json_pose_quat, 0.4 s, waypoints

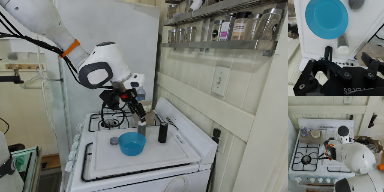R 525 0 189, 42 3 -91, -6 100 1, 87. Camera 246 -548 498, 46 83 -32, 88 -46 6
{"arm": {"position": [0.525, 0.000, 0.189], "rotation": [0.217, -0.026, 0.976, 0.011], "gripper": 0.087}}

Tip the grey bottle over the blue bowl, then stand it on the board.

{"arm": {"position": [0.548, 0.000, 0.132], "rotation": [0.213, -0.029, 0.976, 0.009]}}
